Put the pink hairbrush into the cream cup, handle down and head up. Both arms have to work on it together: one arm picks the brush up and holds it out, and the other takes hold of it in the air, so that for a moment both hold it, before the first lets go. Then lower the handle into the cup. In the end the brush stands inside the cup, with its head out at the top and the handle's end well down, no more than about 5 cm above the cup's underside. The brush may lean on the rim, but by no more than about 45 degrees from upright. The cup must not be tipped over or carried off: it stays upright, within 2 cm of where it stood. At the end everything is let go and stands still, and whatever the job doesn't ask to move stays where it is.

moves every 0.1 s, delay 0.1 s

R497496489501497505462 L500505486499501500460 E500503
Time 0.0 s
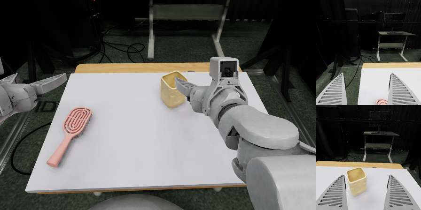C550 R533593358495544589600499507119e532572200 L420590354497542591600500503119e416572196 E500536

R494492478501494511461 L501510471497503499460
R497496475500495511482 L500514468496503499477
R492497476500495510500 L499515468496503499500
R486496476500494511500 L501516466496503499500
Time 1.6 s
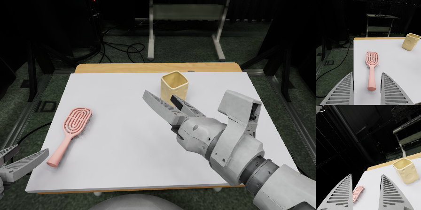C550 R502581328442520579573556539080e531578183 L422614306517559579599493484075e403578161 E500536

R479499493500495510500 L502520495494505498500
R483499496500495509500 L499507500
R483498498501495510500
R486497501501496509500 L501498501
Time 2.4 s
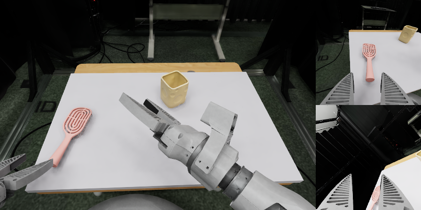C550 R489581325430504571551572547080e530578184 L423620304523564574597489479075e399576162 E500536

R492496503501497506500 L497501500
R493496503501497506500
R494495503501497506500
R494496504501497505500
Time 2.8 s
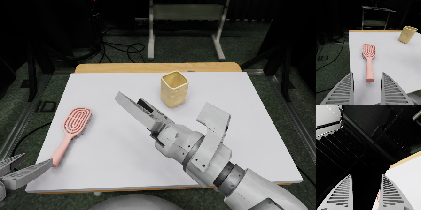C550 R486581325427498568543575550080e530577187 L423620304522564574597490479075e398575162 E500536

R497496503501498503500
R500496502
R500496501
R500497501
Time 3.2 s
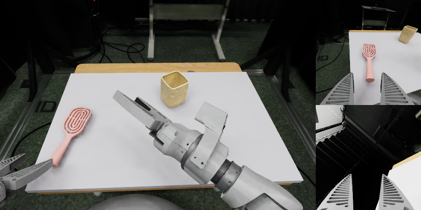C550 R485580326425495566540577551080e531577189 L423620304522564574597490479075e398575162 E500536

R500497501
hold
hold
hold
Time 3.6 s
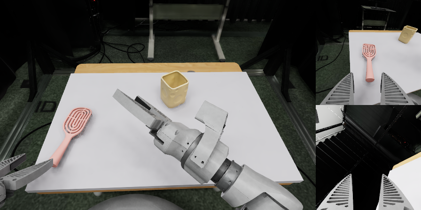C550 R485580326425494566539576551080e531577190 L423620304522564574597490479075e398575163 E500536

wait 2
L505509510500499500475
L510519520500499501475
L509517524500499501493
L505512522
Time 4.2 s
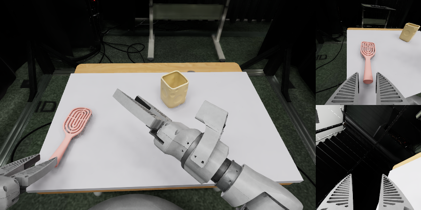C550 R485579326425494566539576551080e531577190 L426626308522564573597490480048e399576165 E500536

L503509519
L502507515501498500500
L501505513
L502505511
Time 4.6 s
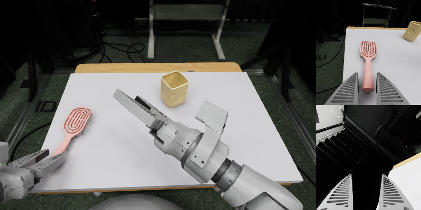C550 R485579326425494566539576551080e531577190 L428631314521564574598489481049e402576171 E500536

L500503510
L499502508
L499501508
L499500506
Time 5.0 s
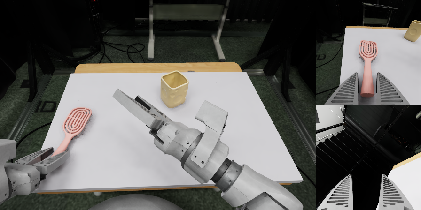C550 R485579326425494566539576551080e531577190 L429634317521564574598489482049e403576173 E500536

L499500506
L499502507
L499501506
L498498504
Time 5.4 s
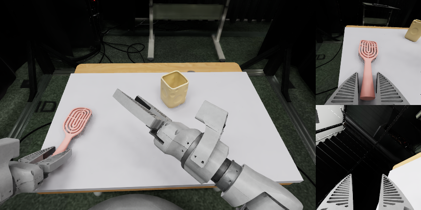C550 R485579326425494566539576551080e531577190 L429635319521564574598489482049e403576174 E500536

L498497503
L498498503
L498498502
L498498502
L499498502
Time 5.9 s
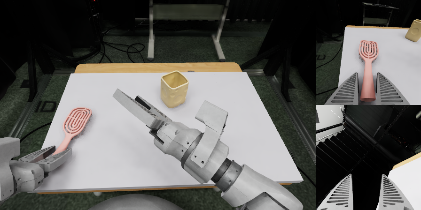C550 R485579326425494566539576551080e531577190 L429635319521564574598489482049e403576175 E500536

L499498501
hold
hold
hold
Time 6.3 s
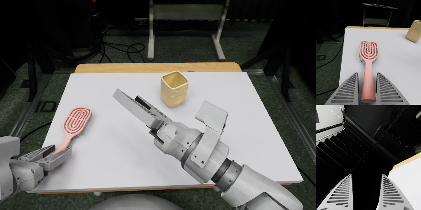C550 R485579326425494566539576551080e531577190 L429634319521564574598490482049e403576175 E500536

hold
L500500500500500500460
L500501500500500500460
L500501500500500500472
L500500500500500500474
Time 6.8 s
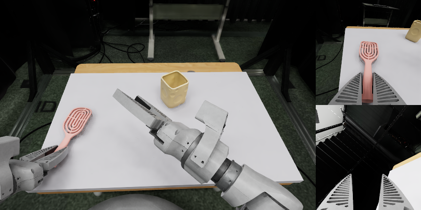C550 R485579326425494566539576551080e531577190 L429634319521564574598490482027e403576175 E500536

L500500500500500500474
L500500500500500500474
L502484500501502500490
L503468501503503499490
L508459503509507496490
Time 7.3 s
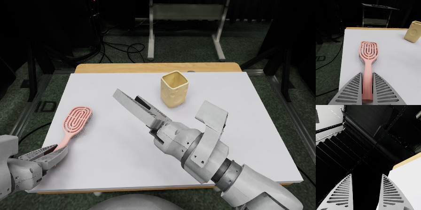C550 R485579326425494566539576551080e531577190 L429630319521563575598490480027e402575174 E500536

L513459503513511494490
L515464501514512494490
L517466501514512494490
L519470501514512494490
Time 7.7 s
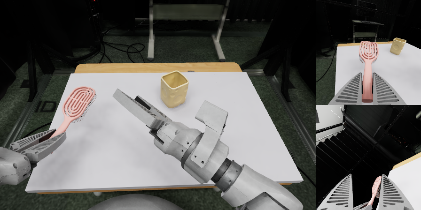C550 R485579326425494566539576551080e531577190 L435613322537546580593489464027e397574170 E500536

L520472502514512494490
L522475503514512494490
L523477504515511494490
L522481504513510494490
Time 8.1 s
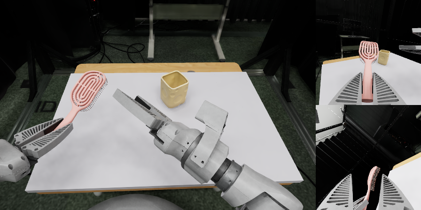C550 R485579326425494566539576551080e531577190 L443603323554527580584492446027e394573169 E500536

L518486504510508495490
L514488504508507496490
L511489504507505497490
L508491504506504497490
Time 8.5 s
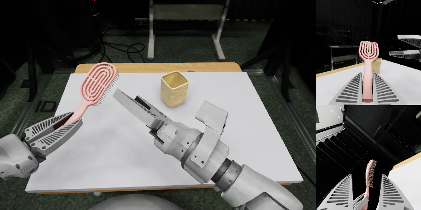C550 R485579326425494566539576551080e531577190 L450599324563513576577496436027e395572174 E500536

L509493502505504497490
L508494502505504497490
L508494502505504497490
L507493503505503497490
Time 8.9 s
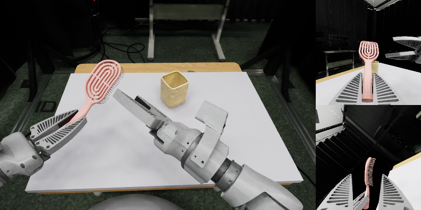C550 R485579326425494566539576551080e531577190 L453598325568506573573499432027e397572179 E500536

L507493503504503497490
L505494502502502498490
L501494502
L501495501
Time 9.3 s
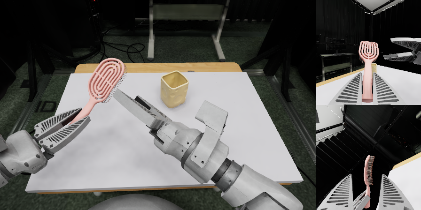C550 R485579326425494566539576551080e531577190 L455597326570502571571500430027e398571183 E500536

L501496500
L501496500
L501496500
L501498500
hold
